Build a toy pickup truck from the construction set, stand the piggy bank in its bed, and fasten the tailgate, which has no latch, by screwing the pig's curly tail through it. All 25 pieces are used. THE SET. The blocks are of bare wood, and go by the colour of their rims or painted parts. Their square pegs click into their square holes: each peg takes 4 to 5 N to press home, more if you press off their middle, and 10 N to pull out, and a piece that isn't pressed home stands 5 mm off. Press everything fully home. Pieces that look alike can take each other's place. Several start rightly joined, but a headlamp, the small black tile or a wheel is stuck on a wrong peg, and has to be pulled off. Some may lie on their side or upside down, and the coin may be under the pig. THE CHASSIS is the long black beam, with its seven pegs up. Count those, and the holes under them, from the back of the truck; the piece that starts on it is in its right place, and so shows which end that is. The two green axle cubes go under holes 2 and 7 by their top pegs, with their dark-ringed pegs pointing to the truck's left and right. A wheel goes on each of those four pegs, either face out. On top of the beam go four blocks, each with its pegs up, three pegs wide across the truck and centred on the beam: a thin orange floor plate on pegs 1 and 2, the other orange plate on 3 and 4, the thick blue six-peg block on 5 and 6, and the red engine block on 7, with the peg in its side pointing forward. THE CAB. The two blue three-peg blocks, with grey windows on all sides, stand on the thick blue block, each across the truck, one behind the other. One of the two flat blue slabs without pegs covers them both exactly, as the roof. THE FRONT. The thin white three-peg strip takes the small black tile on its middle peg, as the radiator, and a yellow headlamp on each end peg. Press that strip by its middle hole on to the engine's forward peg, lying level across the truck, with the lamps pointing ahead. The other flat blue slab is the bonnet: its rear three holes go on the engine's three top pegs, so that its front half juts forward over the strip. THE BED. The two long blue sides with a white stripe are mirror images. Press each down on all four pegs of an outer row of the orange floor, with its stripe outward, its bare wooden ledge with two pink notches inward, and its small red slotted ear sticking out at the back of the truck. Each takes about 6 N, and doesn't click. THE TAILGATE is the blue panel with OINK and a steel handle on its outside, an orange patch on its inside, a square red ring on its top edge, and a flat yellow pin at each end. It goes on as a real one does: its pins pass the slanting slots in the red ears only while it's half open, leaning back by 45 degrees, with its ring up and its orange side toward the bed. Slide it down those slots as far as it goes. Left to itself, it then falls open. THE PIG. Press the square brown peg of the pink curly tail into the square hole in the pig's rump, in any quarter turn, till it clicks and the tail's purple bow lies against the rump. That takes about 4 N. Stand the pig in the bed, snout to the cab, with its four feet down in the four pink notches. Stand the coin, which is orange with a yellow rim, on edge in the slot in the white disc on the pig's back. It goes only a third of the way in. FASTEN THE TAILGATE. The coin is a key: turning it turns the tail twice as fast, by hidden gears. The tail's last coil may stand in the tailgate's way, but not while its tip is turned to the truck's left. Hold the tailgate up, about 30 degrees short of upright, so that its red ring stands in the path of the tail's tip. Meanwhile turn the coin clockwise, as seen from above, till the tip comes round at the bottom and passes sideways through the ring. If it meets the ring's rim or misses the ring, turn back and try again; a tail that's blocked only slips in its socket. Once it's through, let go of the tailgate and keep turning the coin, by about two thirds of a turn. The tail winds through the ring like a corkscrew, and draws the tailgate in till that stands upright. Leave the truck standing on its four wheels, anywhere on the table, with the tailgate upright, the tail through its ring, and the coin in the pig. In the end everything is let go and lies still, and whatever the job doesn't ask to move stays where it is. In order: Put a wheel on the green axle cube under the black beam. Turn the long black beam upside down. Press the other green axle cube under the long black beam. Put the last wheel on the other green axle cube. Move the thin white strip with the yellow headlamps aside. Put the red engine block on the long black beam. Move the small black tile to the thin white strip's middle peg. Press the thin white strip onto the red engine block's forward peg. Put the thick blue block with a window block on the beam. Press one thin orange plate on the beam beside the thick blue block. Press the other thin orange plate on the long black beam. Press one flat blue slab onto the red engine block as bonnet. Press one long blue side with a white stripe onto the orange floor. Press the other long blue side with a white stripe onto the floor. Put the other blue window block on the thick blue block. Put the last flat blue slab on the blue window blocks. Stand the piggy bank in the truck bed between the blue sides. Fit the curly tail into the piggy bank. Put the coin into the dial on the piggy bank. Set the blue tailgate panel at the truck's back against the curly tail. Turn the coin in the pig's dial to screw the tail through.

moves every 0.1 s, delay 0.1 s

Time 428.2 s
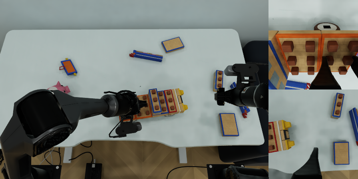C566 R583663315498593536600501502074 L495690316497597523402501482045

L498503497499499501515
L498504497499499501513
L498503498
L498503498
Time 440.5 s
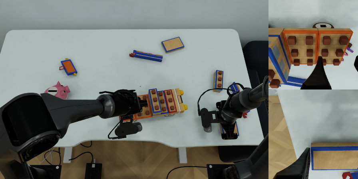C566 R599706303525597498499502600099 L495683313496598521402500481058

R502502499
R503505499
R503505499
R502503499
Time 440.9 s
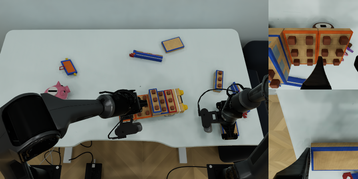C566 R600708303525597498498503600099 L495683313496598521402500481058

R502501499
hold
hold
hold
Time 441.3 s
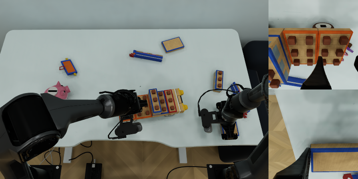C566 R600708303525597498498502600099 L495683313496598521402500481058

hold
hold
hold
R500501499500500500460
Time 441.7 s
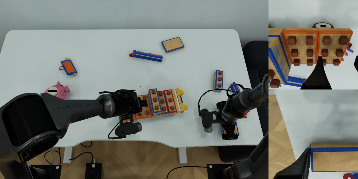C566 R600708303525597498498502600099 L495683313496598521402500481058

R500501499500500500460
R500500499500500500460
R500500499499499500460
R500501499499499500460
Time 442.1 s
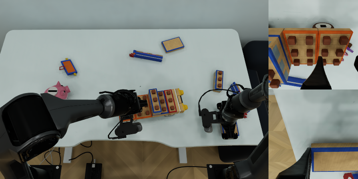C566 R600708303525597499499502600095 L495683313496598521402500481058

hold
hold
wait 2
R499487503500500499490 L489490505500494499500
R498474508501499498490 L478479510500488498500
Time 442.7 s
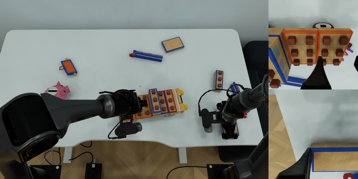C566 R600708303525597498498502600095 L495683313497598521402501481058

R492468518502498497490 L471479514500484497500
R487468527502498495490 L468484516500483497500
R484473528502498495490 L471491514499484497500
R478475527502498496490 L472493512500484497500
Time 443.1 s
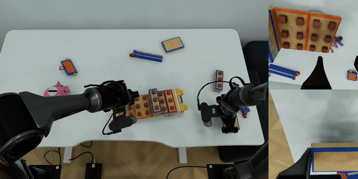C566 R597699311528596501497500600095 L486676317496598521406504466058

R473476525501498497490 L472494512500484497500
R472478523501498497490 L473494511500485497500
R469478520 L473495511500485496500
R466478518501498499490 L472495511501484496500
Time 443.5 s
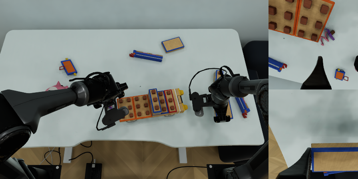C566 R588693319531595503495499600095 L477674320496598520413506452058

R466479515 L474496510501485496500
R463480512501498500490 L474496510502485496500
R461479510501498501490 L474496510502485495500
R463480507500498501490 L475496509502485495500
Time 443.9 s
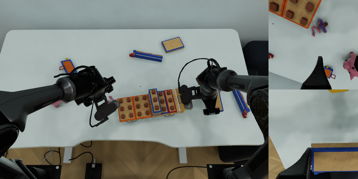C566 R576688324531595504492498600095 L467673322494598520422508438058

R461481504500498501490 L476496509502485495500
R459481502499497501490 L476496509503484495500
R460482500499497502490 L477496508503485495500
R460483497498498502490 L476496507503485495500
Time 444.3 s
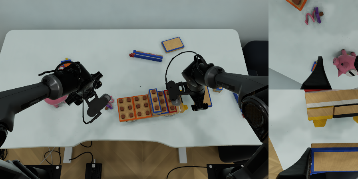C566 R564683326529596506489498599095 L458671323494598520433511427058

R461485494498498502490 L477496506503486495500
R464487492498497502490 L478497506503486495500
R473490493 L485498506503490496500
R478494493498499501490 L493499505503494497500
